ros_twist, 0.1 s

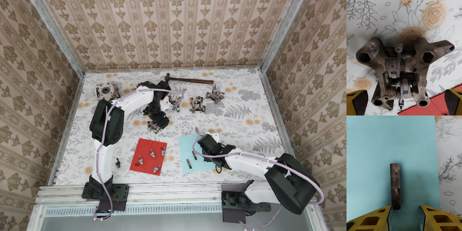R 212 -165 25, 47 3 -88, 15 -99 5, 26. L 347 113 64, -3 1 -100, -66 -75 1, 77. Camera -152 -30 946, 52 6 -85, 7 -100 -3

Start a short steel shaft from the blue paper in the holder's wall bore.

right_twist: {linear: {x: 0.001, y: 0.001, z: -0.022}, angular: {x: 0.02, y: -0.01, z: 0.01}}
right_gripper: {position: 0.026}
left_twist: {linear: {x: -0.001, y: 0.004, z: -0.049}, angular: {x: 0.00, y: 0.00, z: 0.00}}
left_gripper: {position: 0.078}
